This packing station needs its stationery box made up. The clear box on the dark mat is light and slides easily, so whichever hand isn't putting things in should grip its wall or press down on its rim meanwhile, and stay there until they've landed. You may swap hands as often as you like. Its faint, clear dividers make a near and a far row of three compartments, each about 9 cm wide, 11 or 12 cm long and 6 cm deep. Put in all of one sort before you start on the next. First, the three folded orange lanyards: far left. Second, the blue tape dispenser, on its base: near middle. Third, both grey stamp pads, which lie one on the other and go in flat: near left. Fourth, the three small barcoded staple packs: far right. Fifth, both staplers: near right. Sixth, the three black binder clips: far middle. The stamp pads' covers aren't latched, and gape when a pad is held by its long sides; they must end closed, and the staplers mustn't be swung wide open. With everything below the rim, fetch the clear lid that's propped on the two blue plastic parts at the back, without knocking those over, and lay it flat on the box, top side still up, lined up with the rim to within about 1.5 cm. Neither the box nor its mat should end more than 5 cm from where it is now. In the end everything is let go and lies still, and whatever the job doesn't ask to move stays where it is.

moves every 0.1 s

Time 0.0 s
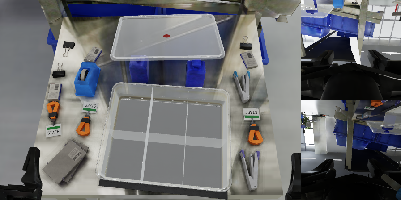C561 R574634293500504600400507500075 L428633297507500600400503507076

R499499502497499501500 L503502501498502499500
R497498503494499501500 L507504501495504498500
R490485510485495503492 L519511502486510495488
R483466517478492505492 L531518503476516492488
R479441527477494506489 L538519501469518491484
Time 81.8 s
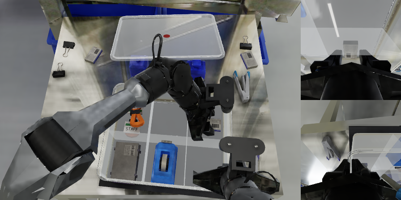C561 R537660294506583556401500511002 L531669325546589495511500599037

L497438500503500496500
L479429509504493495500
L463429518504486495500
L442453531501477499500
L428477539497471503500
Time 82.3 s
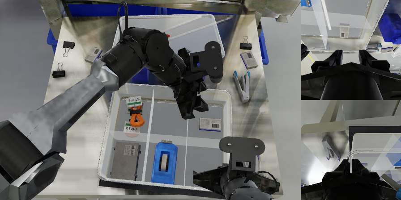C561 R537660294506583556401500511002 L521645331551586505495496600035

L422495541495469504500
L421501542495468504500
L422500543498468502513
L423498545500468500513
L422497546502468499506
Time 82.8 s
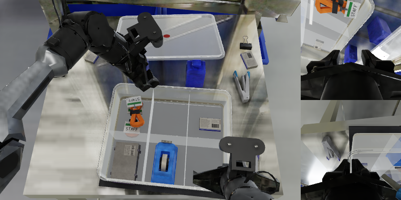C561 R537660294506583556401500511002 L494645347543588519458502591047

L422498546502467500500
L421498545503467500500
L421498545503467500500
L421499544503468501500
L422499544503468501500
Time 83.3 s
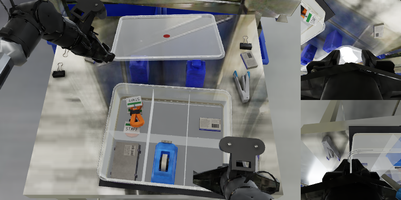C561 R537660294506583556401500511002 L464645364532587536423502563047

L437515538503475501500
L450532531503481501500
L470547521502489502500
L483556514501494503500
L491549509502497502500
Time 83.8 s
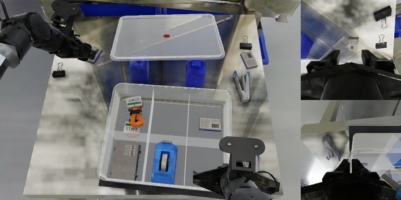C561 R537660294506583556401500511002 L447659374522588543409502542047

L493538508502499502500
L495520508503499502500
L495508507503499502500
L495502506503499502500
L495501505
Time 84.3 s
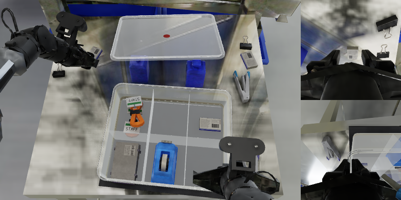C561 R537660294506583556401500511002 L447667374521587544409502541047

L495500505
L495500505
L496500504
L496500503
L497501502
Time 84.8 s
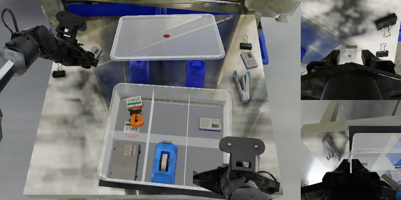C561 R537660294506583556401500511002 L446667375521587545409500541047

L498501501
hold
hold
hold
hold
L503499508
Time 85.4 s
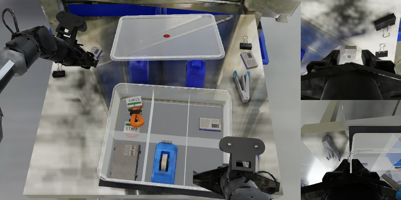C561 R537660294506583556401500511002 L446667376520587546409500541047

L506498516
L510501524
L514504526
L512511516
L508516506
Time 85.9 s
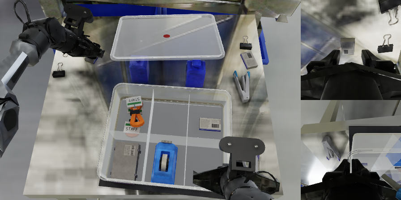C561 R537660294506583556401500511002 L449670385519587546408499540047

L504512499
L503505500
L504499500
L504497499
L504497499
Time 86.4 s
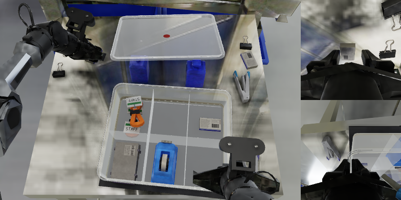C561 R537660294506583556401500511002 L449673385519587545408499540047

L504497499
L504497499
L504498499
L503498499
L502498499
L502498499500501499470
L501498499500501499470
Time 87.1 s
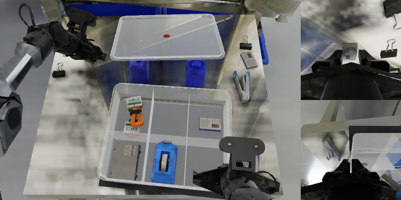C561 R537660294506583556401500511002 L449673385520587546409499541034

L501498499500500499484
L500498499500500500489
L499498499500500500489
L499498500500500500489
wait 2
L499490500
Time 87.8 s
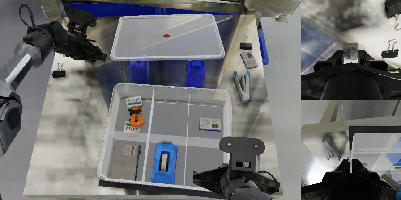C561 R537660294506583556401500511002 L450673385520587545409500541029

L499482499
L499460499
L499441501
L498431500
L499430498
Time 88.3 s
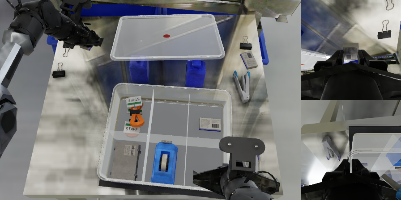C561 R537660294506583556401500511002 L451655385522586545409501542029

L514451486500507501490
L529472476500514501490
L549489465500522502490
L563499458500528501490
L570503454500531500490
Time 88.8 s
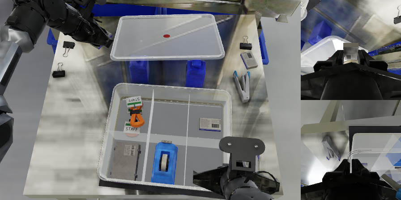C561 R537660294506583556401500511002 L463644374529587540419499559029

L572502454501531500490
L571501455501531500490
L571501455501531499490
L571503454500531499490
L571505451499531499490
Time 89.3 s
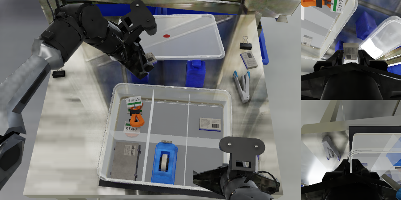C561 R537660294506583556401500511002 L494643352545586524457497590029

L570505449499531499490
L570504449499531499490
L570512451499531499490
L569523452498530499490
L555533461496524501490
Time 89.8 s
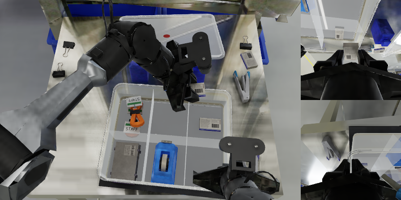C561 R537660294506583556401500511002 L519643333552585507495494600029

L542536470495518502490
L523527483495510501490
L511516492496505500490
L505508496497502500490
L503505497497501499490
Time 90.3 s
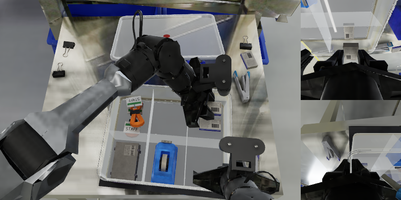C561 R537660294506583556401500511002 L528651326551586498511496599029

L503505497496501499490
L502506498496500500490
L502505498497500500490
L501504498
L500501498
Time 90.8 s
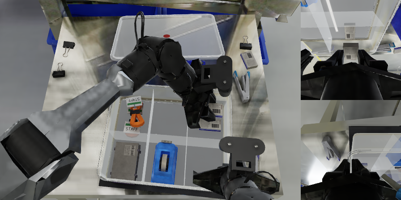C561 R537660294506583556401500511002 L529652325551586496511498599029

hold
hold
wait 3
L500506500
L500512500
L500527500499500501490
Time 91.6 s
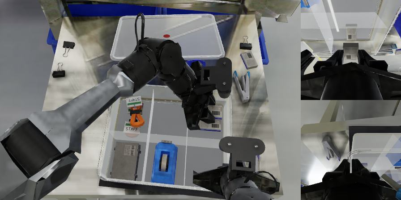C561 R537660294506583556401500511002 L529654325551586495512499599029

L501539502499500502490
L502541503
L501537502
L501523502
L501512502
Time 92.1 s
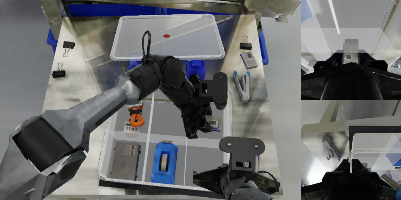C561 R537660294506583556401500511002 L528667325549587493511501599029

L501505501
L500503500
L500503500
L500502500
L500502500
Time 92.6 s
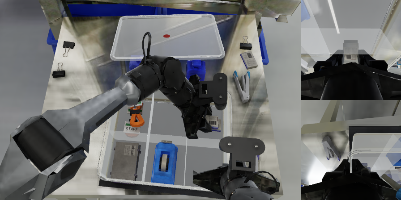C561 R537660294506583556401500511002 L529668325550587494511501599029

hold
hold
hold
hold
hold
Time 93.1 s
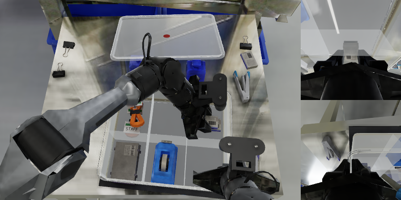C561 R537660294506583556401500511002 L529668325550587494511500599029

L500492499500500500514
R500501500 L500484499500500500506
L498464498500498499500
L495445497
L481451491500488499500
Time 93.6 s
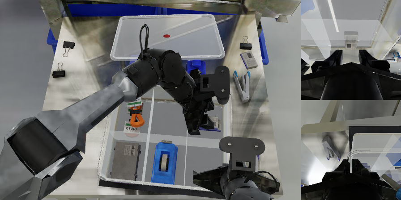C561 R537660294506583556401500511002 L529661325551586495510500600035

L469466487500480500500
L455486483500468499500
L448498482501462499500
R500499500 L444502481502458498492
R500498500 L444501482502457498492
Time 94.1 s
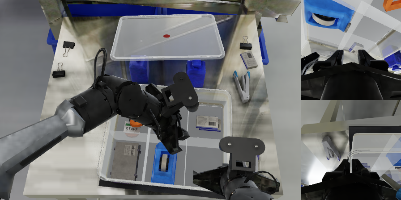C561 R537660294506583556401500511002 L509652314549586517464503593030

R500481500500500500526 L444501483503456498500
R501465500500500500526 L443502483503456499500
R502466501500499499517 L443503484504456499500
R505478500499497496500 L443504484505457500500
R510491517498495495500 L443504485506457500500
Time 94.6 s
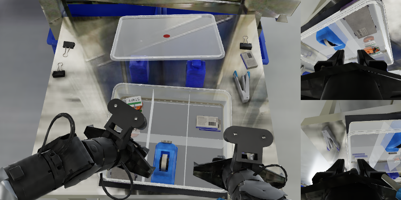C561 R536650295504582557401495514027 L486652304533585541419503558028

R513497535497493495500 L441504485506457502500
R517498557496489496500 L447505489505463504500
R516500570496486497500 L454505493505470506500
R515500578495484498500 L470504500505482507500
R514499581495483499500 L482504506505491508500
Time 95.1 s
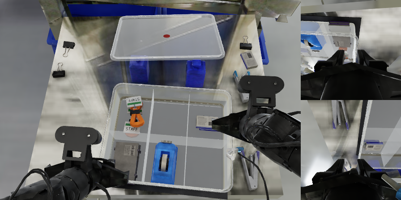C561 R548649320504587549400501508027 L468651295512584553401508510028

R513498582496483500520 L489503511505498509500
R513496582497484500520 L492503512505500510500
R513494583498485501509 L492504513505501510500
R514491582498486501500 L492504513505501510500
R513490579498486502500 L493504513505502511500
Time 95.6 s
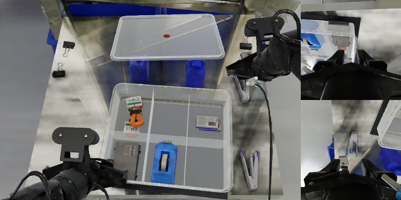C561 R558652353499592539400502492046 L467651295511583554401507509028

R512488577499486502500 L493504511504501510500
R509493565500488503500 L495503509504501507500
R505497553501489503500 L497500506503501504500
R499505533503492504500 L499500504
R494509520505494504500
